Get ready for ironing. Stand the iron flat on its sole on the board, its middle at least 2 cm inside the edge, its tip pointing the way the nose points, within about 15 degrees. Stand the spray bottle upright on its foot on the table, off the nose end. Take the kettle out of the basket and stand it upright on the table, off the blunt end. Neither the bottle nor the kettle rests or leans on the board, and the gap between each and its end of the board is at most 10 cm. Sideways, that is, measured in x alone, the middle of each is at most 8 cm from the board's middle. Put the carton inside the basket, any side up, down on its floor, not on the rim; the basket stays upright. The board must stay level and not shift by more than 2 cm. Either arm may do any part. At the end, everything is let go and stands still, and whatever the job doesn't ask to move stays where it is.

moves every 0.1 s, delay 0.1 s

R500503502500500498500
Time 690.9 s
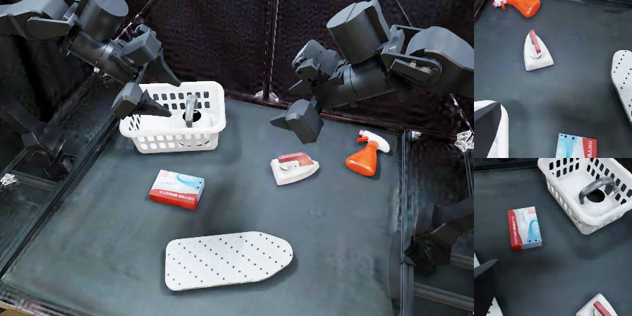C551 R518604365433565535545498589087 L468612378576565494491501400086

R500511507501498494500
R499523512503496488500
R500533518504494482500
R502542522503491477500
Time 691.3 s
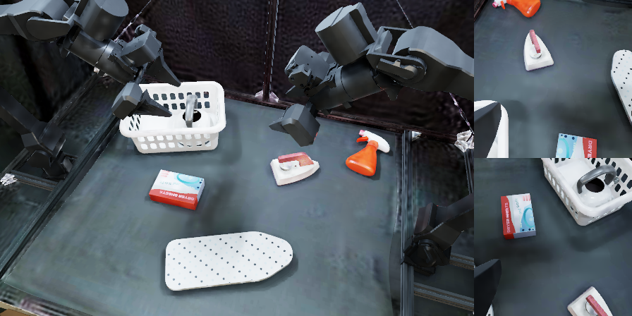C551 R518611368439572534541492591087 L468612378576565494491501400086

R506547524502489474500
R510551525500487473500
R513553524498485473500
R517553522495484474500
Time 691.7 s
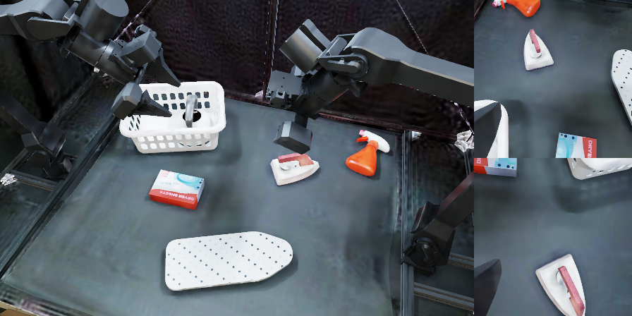C551 R521630377463589526521480596087 L468612378575565494491501400086

R520550519493483475500
R521545516491484479500
R520539512490485482500
R518531509491487486500
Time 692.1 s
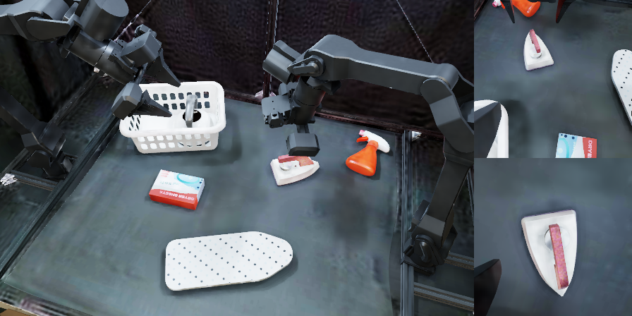C551 R529650384489599510493489599087 L468612378575565494491501400086

R514523506493490490500
R508513504496494495500
R504506501498498498500
hold
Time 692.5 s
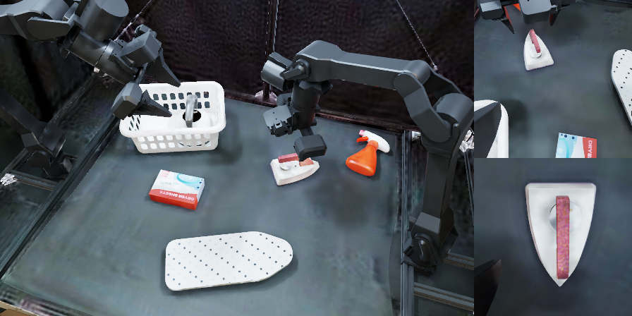C551 R534658386500600500480500598087 L468612378575565494491501400086

hold
hold
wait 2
R500506500500500500460
R500512499500500500460
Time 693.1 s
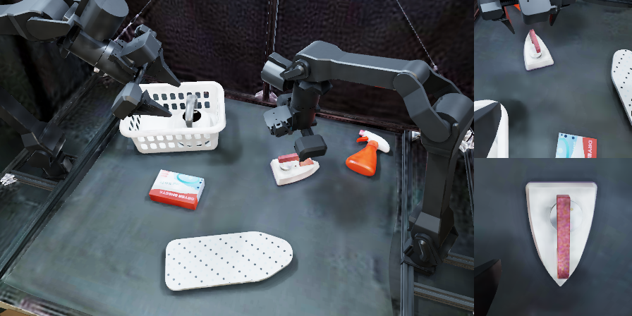C551 R534658386500600500480500598079 L468612378575565494491501400086

R500515499500499500468
R500515500500499500490
R500513500500500499508
R499513500
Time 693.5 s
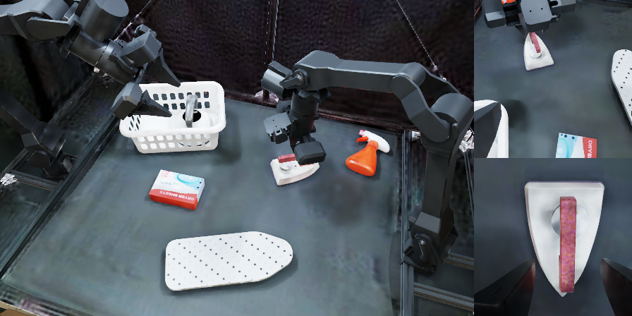C551 R535663385500600500480500598043 L468612378575565494491501400086

R500514500
R501511500
R500508501
R500508501
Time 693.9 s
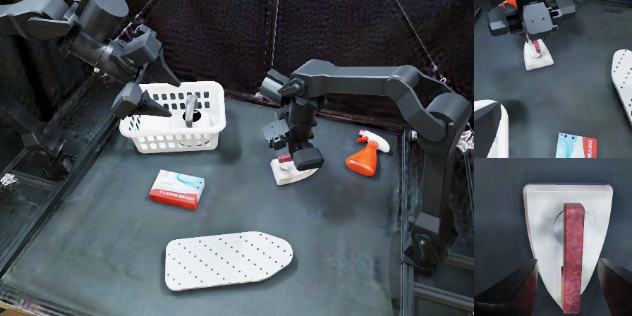C551 R534668385500600499480501598039 L468612378575565494491501400086

R500506500500500500461
R500502500500500500461
R500500500500500500475
R500500500500500500492
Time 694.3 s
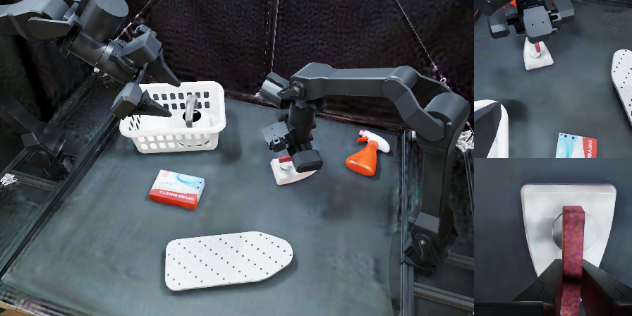C551 R534670385500600500480500598008 L468612378575565494491501400086

R499499501501500501492
R500500500500500500492
R499489498
R499478497
R490471485500506501492
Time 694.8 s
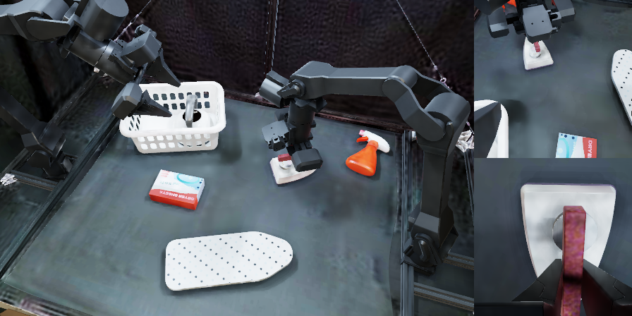C551 R534668385500600500480500598008 L468612378575565494491501400086

R482468473500511501492
R487480480500508501492
R496493493500503501492
hold
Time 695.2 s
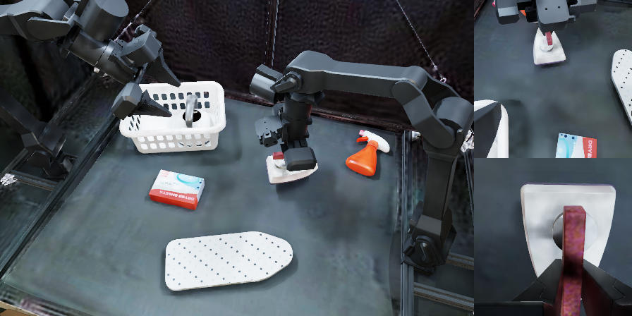C551 R529658377500600499490501600008 L468612378575565494491501400086

hold
hold
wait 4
R494500496
R478499485
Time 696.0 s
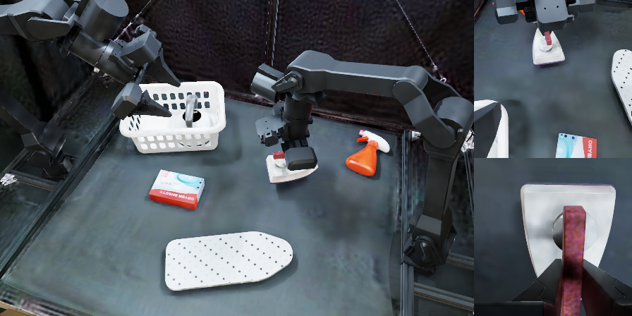C551 R529658378500600500489500599008 L468612378575565494491501400086

R459497467
R444497448499499500492
R439498431
R442499419498499500492
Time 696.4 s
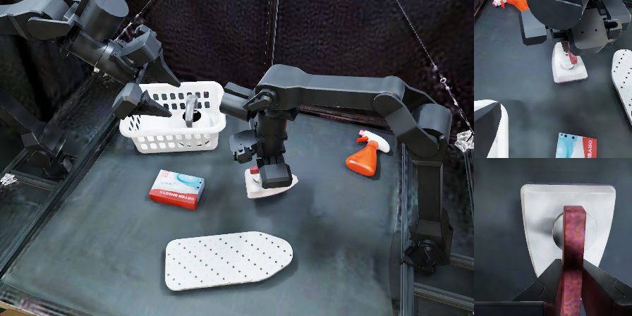C551 R512658363500600500489500599008 L468612378575565494491501400086

R451500413
R463500416
R477502430
R488502456
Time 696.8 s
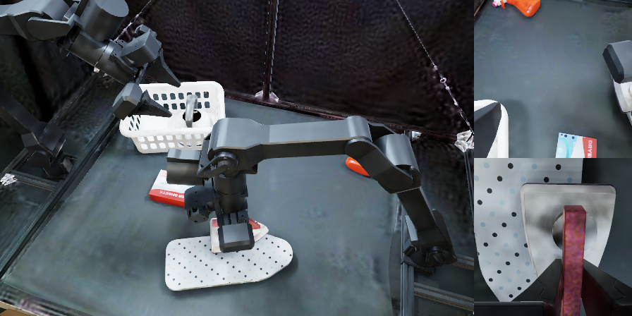C551 R494658330501600499488501599008 L468612378575565494491501400086

R496501482
R499501497
R500500501
hold
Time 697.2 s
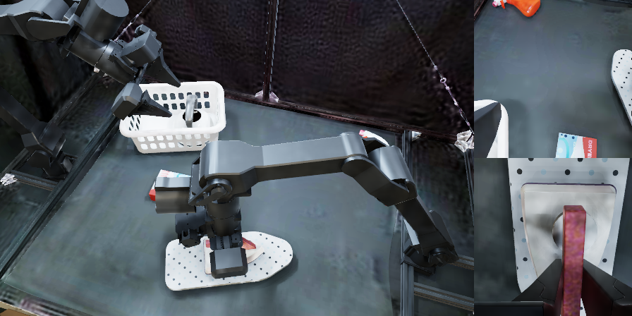C551 R492658322501600500488501599008 L468612378575565494491501400086

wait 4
R500502500
R500503501
R500504500
R500504500
R500505501
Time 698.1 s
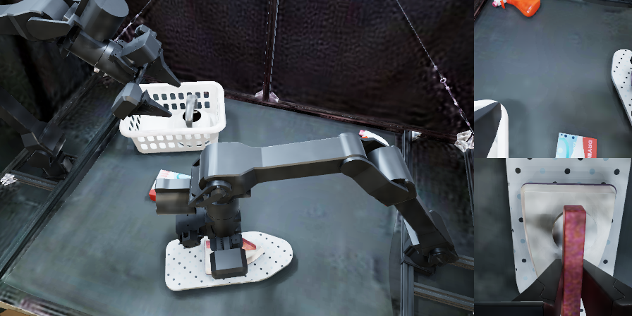C551 R492660322501600500488501599008 L468612378575565494491501400086

R500504501
R500504500
R499504500
R500504501
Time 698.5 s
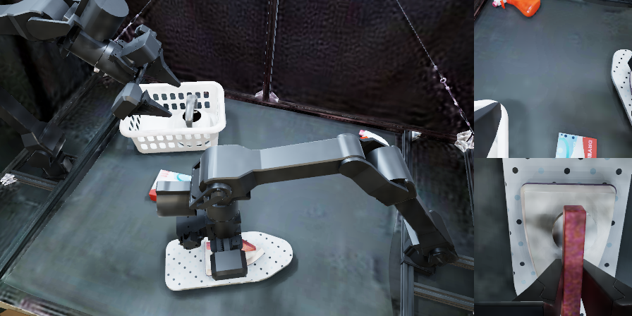C551 R492661322501600500489501599008 L468612378575565494491501400086

R500504501
R500504500
hold
hold
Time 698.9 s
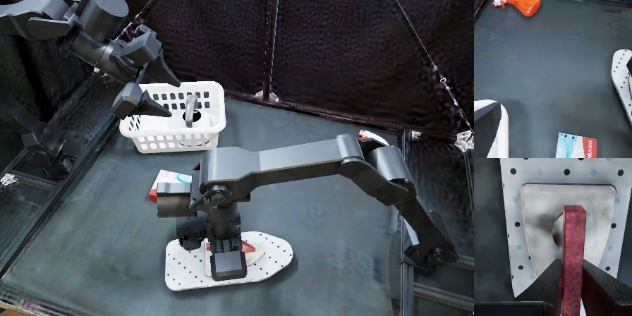C551 R492663322501600500488501599008 L468612378575565494491501400086

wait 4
R500500500499500501522
R500500500499500501522
R500499499500499500520
hold
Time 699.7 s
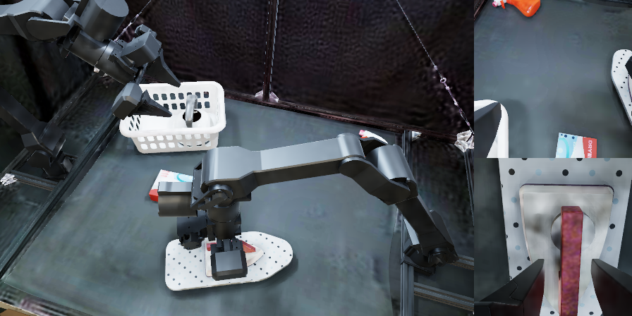C551 R492663323500600499488501599030 L468612378575565494491501400086

hold
hold
R501489501
R502477501501501499500
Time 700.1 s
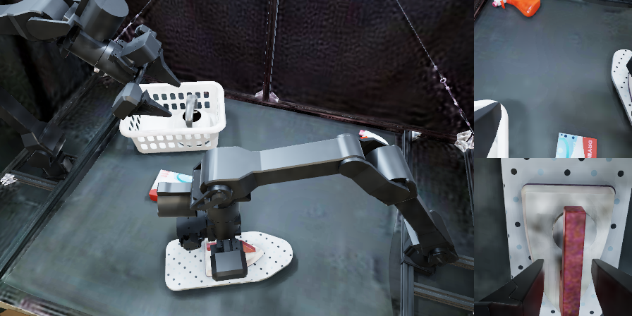C551 R491662322500600499488501599030 L468612378575565494491501400086

R514467511500506500540
R528464521500511499540
R520480516500509500540
R507493505500503500521
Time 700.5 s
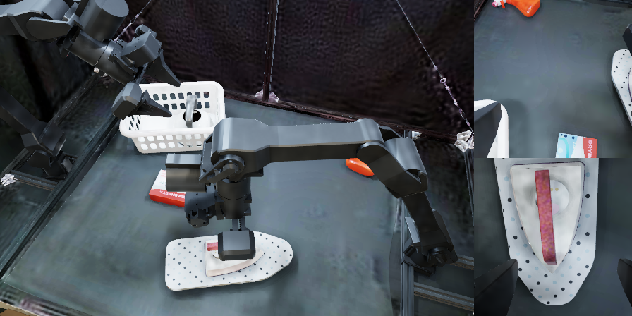C551 R498650327501600500497500600072 L468612378575565494491501400086

R501501499499499499507
hold
hold
hold
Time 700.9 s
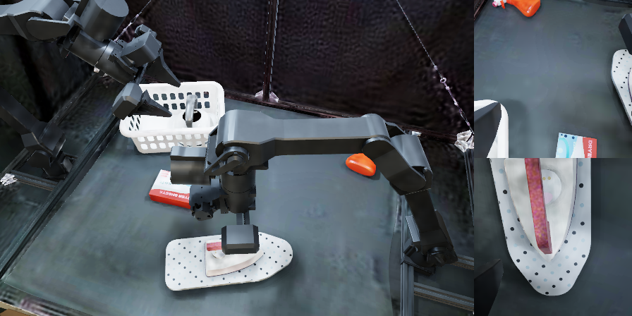C551 R499649328501600499498501600085 L468612378575565494491501400086

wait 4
R501500503500502500500
R502501513500506500500
R505503527500512500500
R510505541500519500500
R516506551499524499500
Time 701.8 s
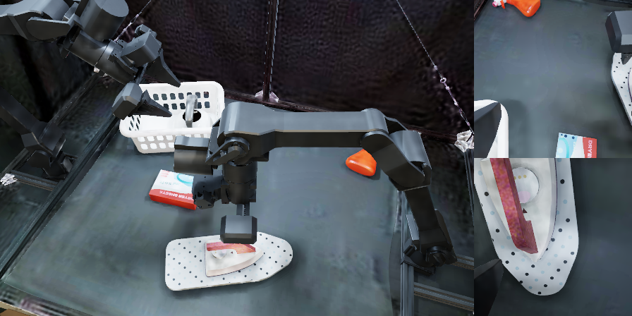C551 R500650335502600499509501600085 L468612378575565494491501400086

R522508559499529499500
R530509565499533499500
R538510568498536499500
R547511568498538499500
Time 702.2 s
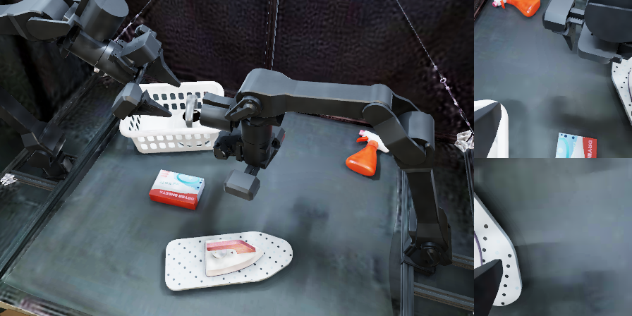C551 R510653360503600497548501587085 L468612378575565494491501400086

R556512566498540500500
R563512561498542500500
R568512553498543499500
R573512545498543499500
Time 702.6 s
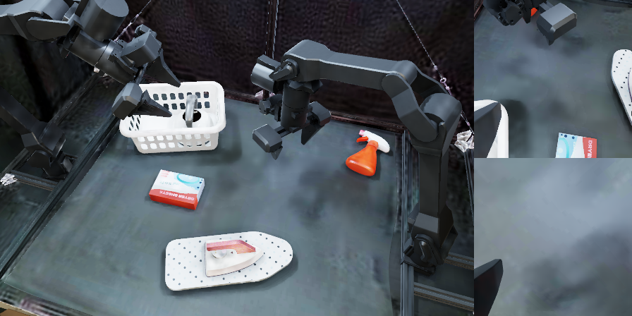C551 R534658385501600494588502548085 L468612378575565494491501400086

R574513535498541500500
R572513527498540500500
R569512518498537499500
R564511511499535500500
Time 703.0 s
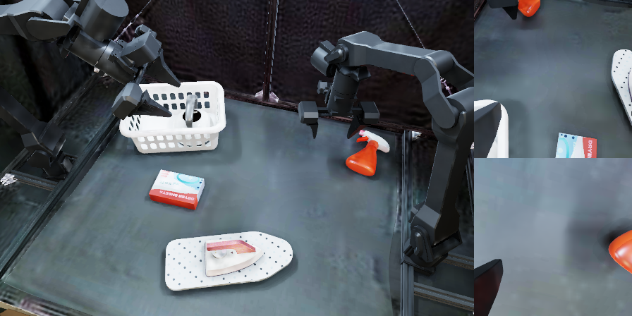C551 R563663399498600491600501492085 L468612378575565494491501400086

R557510504499531500500
R548509500498527500500
R538507498499521500500
R528505498499516500500
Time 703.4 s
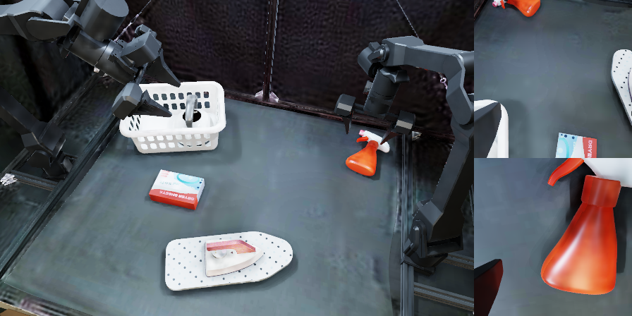C551 R585666400495599491588500453085 L468612378575565494491501400086

R516503498500509500500
R506501499500503500500
hold
hold
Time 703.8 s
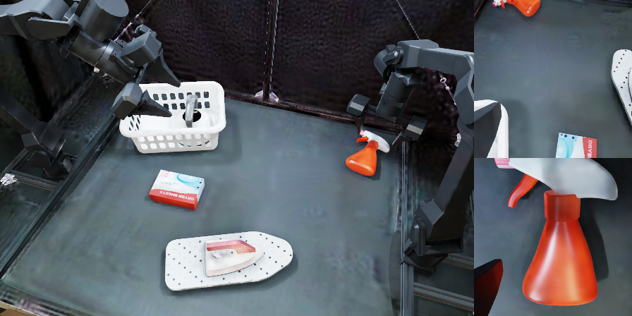C551 R591667400494599491582499443085 L468612378575565494491501400086

hold
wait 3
R500506500500500500485
R499512499500500500485
R499516498500500500494
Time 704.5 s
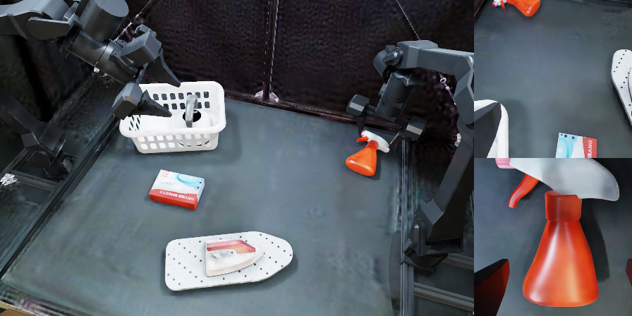C551 R591668400494599491582500443076 L468612378575565494491501400086

R499516498500501501507
R499516498
R499514499
R499515499
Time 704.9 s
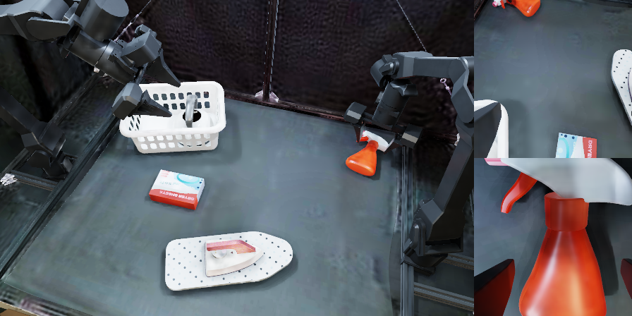C551 R590675399494599492582500443069 L468612378575565494491501400086

R499515499
R500514499
R500512499
R500510499
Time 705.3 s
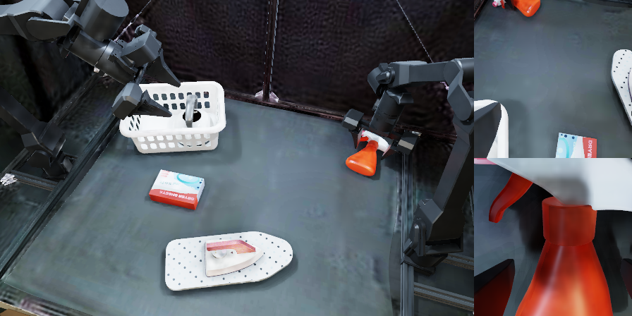C551 R590680399494599492582500443069 L468612378575565494491501400086

R496507493495500502486
R493503489492499504486
R491500487491500506495
R491500488492500506500
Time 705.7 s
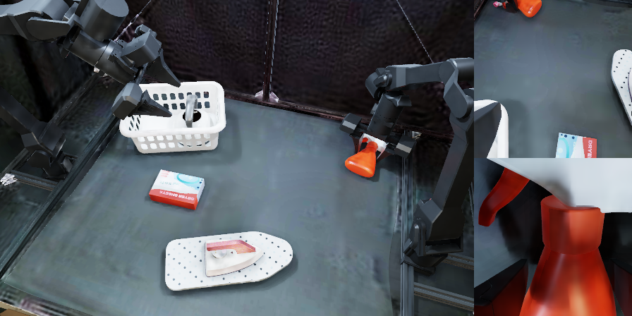C551 R588682396490598485582500443054 L468612378575565494491501400086

R491500489492500506500
R491500487491500506500
R491500486491500506500
R492500488492500506500
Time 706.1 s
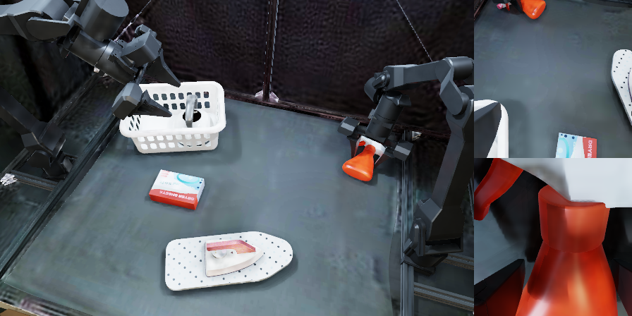C551 R584682391482595474582500443056 L468612378575565494491501400086

R492500488492500506500
R492500488491499506500
R491500487491500506500
R492500488492500505500
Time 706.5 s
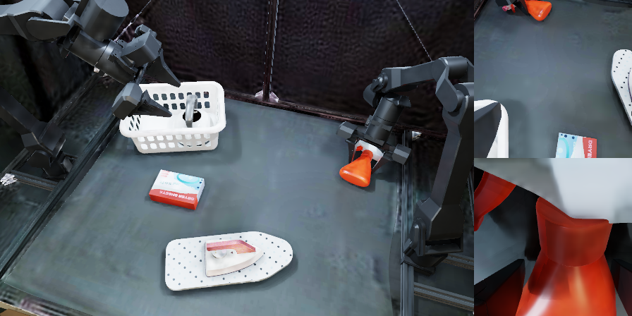C551 R581682386474590464582500443056 L468612378575565494491501400086

R492500489492500505500
R493500490492500505500
R493499491493500505500
R494500491494500504500
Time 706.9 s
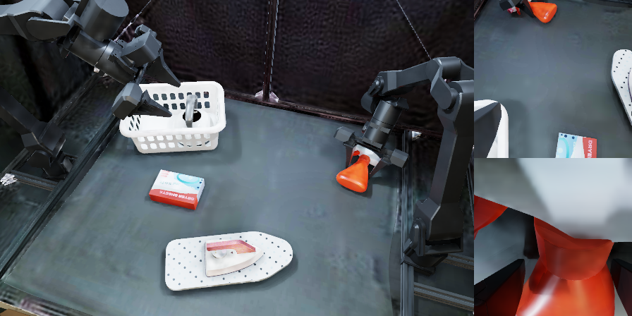C551 R578682382468583454582500443056 L468612378575565494491501400086

R495500493496500503500
R496500494498500502500
R496500494
R496500494
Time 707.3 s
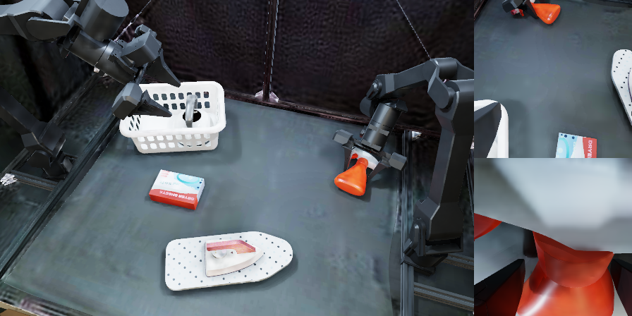C551 R576682379465579450582500443056 L468612378575565494491501400086

R497500496499500500500
R499500498499500500460
R500500500500500500460
R500500500500500500460
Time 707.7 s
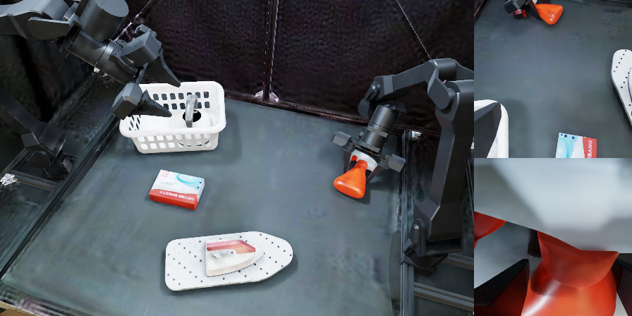C551 R575682378465579450582500443050 L468612378575565494491501400086

R500500500499500500460
R500500500500500500460
R500489500
R500478499
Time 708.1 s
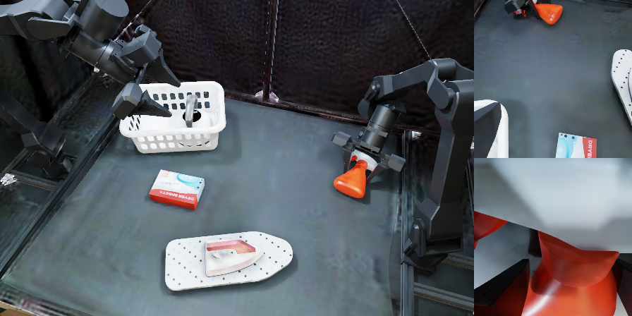C551 R575682378465579449582500443049 L468612378575565494491501400086

R500483501
R500495500
hold
hold
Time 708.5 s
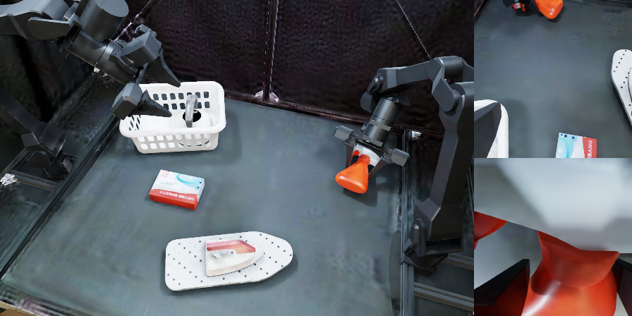C551 R575677378465579450582500443049 L468612378575565494491501400086

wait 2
R498500499501499500490
R493499497505494501490
R486497494509488502490
R480496490514482503490
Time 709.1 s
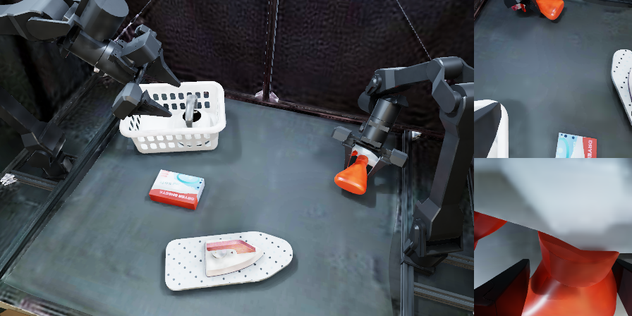C551 R573676377467581451585503447049 L468612378575565494491501400086

R475495486519477505490
R470495481522472507490
R467493477525467509490
R465492473527464511490
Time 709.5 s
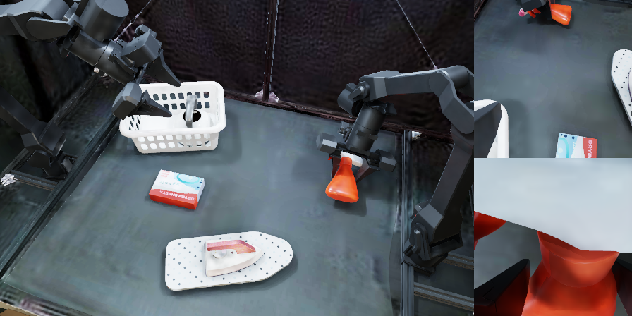C551 R563674371475590464596520482049 L468612378575565494491501400086

R465491468528462513490
R466491463528461515490
R467489460528459518490
R469488457528460520490
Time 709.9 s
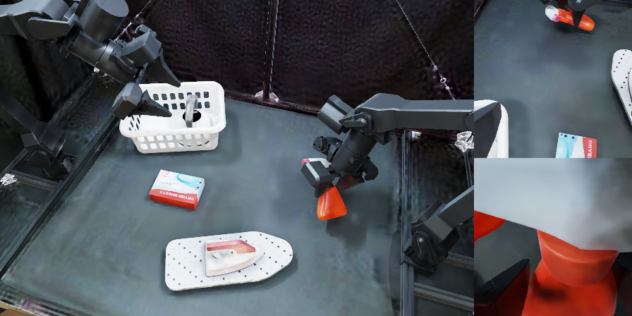C551 R550671359472595484588532535049 L468612378575565494491501400086

R473487454527461522490
R478487452525462523490
R482487452522465523490
R486486453520467523490
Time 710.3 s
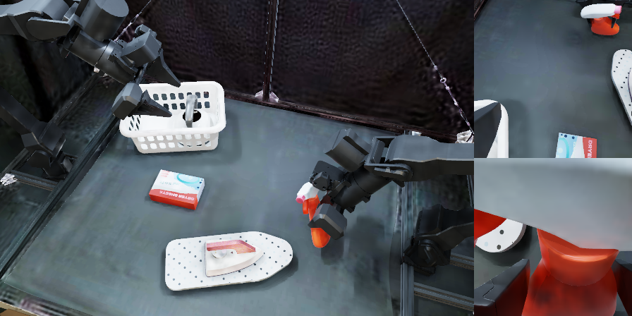C551 R538665338446584496537528589049 L468612378575565494491501400086

R491487455516471523490
R496488459513475522490
R498488464511478519490
R500490471508483516490
